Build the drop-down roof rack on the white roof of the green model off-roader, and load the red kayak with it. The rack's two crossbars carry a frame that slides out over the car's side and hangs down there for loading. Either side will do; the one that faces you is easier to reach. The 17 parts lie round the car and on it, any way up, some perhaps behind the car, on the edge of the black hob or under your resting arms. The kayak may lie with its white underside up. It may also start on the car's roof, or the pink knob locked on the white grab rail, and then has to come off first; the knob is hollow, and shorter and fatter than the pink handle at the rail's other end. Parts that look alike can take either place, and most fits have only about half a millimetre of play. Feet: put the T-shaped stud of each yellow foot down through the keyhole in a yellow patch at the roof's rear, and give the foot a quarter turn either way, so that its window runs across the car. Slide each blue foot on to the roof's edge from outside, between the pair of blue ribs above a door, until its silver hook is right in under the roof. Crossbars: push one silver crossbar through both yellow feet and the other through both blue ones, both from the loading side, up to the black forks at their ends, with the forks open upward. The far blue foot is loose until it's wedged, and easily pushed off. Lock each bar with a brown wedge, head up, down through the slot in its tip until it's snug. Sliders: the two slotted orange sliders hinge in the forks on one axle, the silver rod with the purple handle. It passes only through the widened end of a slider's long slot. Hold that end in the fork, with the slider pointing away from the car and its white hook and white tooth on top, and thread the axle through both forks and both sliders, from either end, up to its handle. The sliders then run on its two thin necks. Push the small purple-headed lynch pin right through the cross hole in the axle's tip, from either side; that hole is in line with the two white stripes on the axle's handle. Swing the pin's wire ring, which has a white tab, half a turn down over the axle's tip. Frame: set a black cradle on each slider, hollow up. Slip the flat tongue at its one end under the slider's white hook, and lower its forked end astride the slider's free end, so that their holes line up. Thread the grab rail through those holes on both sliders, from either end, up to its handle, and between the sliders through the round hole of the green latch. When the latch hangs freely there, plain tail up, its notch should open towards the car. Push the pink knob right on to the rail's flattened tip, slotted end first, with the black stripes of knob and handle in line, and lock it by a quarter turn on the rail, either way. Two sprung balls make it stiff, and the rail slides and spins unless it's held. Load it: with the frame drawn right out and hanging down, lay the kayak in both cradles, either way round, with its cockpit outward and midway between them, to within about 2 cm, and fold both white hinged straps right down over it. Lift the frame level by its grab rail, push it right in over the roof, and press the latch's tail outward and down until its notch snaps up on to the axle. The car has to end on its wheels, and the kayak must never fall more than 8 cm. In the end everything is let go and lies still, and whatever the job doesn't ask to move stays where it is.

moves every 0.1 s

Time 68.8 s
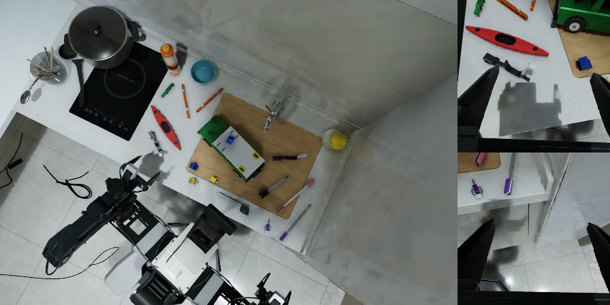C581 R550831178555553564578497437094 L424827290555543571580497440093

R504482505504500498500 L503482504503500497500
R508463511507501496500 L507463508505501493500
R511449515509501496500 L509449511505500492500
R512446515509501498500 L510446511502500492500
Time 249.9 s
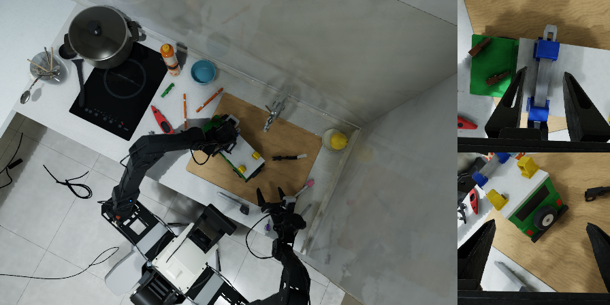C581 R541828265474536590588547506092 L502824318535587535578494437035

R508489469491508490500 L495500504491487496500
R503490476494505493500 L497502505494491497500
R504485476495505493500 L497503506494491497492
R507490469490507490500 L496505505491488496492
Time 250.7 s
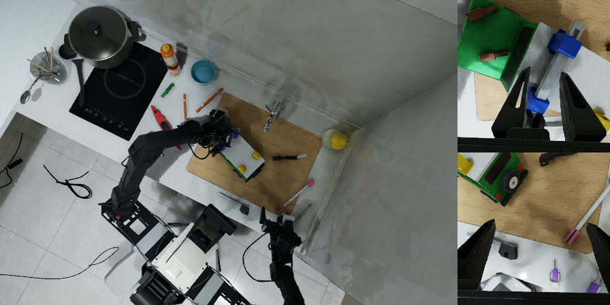C581 R546824246501560580595524480092 L497826319533591524590477464028

R504487478495505494500 L497503506495490497500
R508489470491508490500 L496504505491487496500
R503489478495505494500 L496503506494491498500
R504486479496505494500 L496503507494491497500
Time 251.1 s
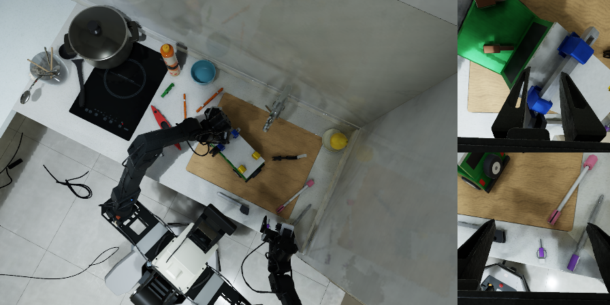C581 R549820235516568572595510469093 L495827320532593518594471481028

R508489471491508491500 L496503506491488496500
R503490479494504494500 L496503507495491498500
R499492494 L497503506494490497500
R500497499 L496503505491487495500
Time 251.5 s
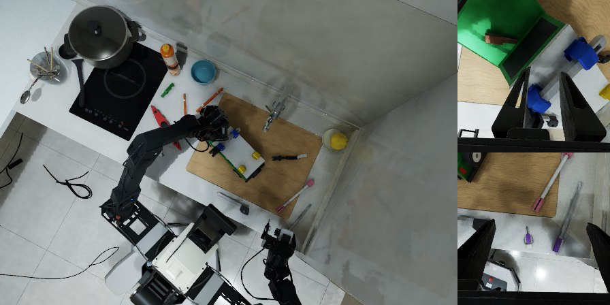C581 R550818228524571566593501464093 L493828320533593513594467496028

L493505508490485496500
L493505508490485496500
L493504508490485496500
L493504508490485496500
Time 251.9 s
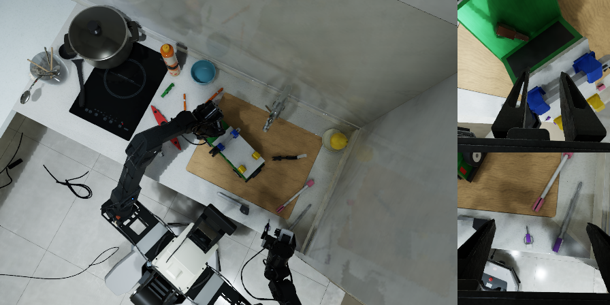C581 R550818228524571566593501464093 L490831321536593504591464522028

L493504508490485496500
L493505508490485496500
L493505508490485496500
L493504509491485495500
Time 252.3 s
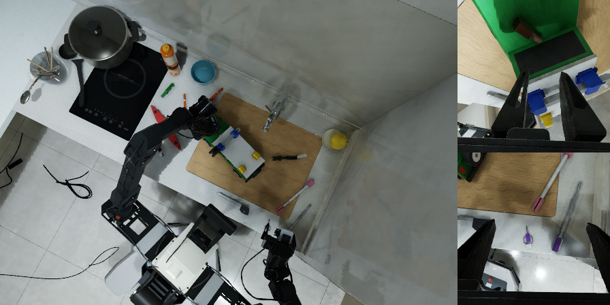C581 R550818228525571566593501464093 L486833322540591495581467549028

L493504509491485495500
L493504508490485496500
L493504508490485496500
L493505509491485495500
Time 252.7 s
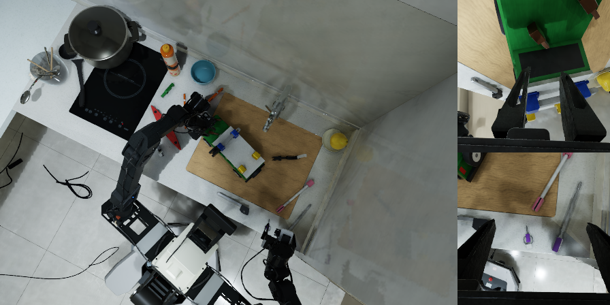C581 R550818228525571566593501464093 L483834323546588489568473568028

L493505509491485496500
L493504508491485496500
L493504509491486495500
L492505509490486495500
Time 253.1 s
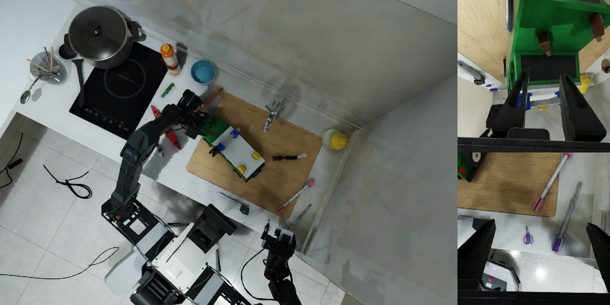C581 R550818228525571566593501464093 L480836324554583484549485586028

L492505509491486496500
L493504508493488497500
L495503507495491498500
L496502507495491497500
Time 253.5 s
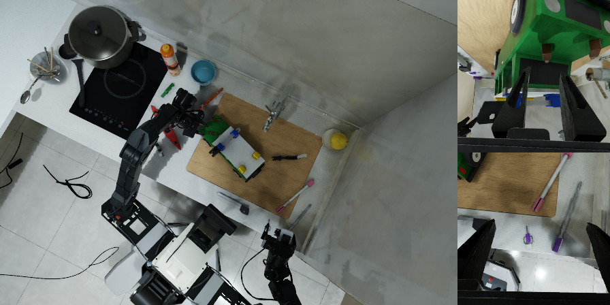C581 R550818228525571566593501464093 L477838325558580483535494593028

L496503507494489496500
L495504507495490497500
L497502506499495498500
L499500505
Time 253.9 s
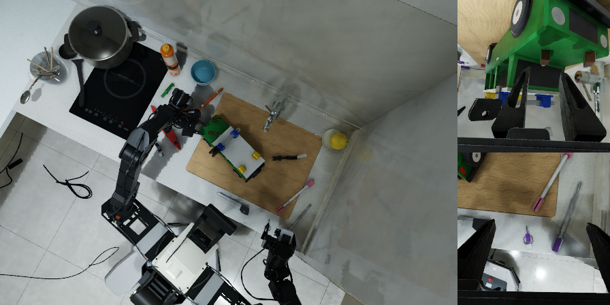C581 R550818228525571566593501464093 L476839326562577483524502597028

L501498505
L501498505
L501499505
L501499505
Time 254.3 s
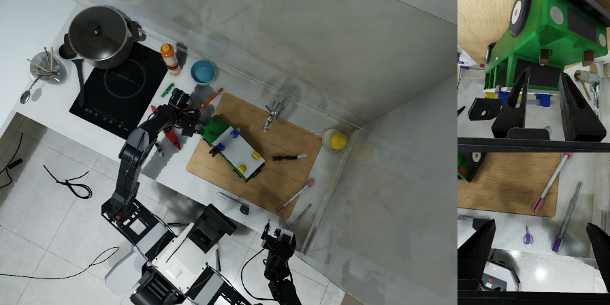C581 R550818228525571566593501464093 L476839327562576484523501597028

L501499503
hold
hold
hold
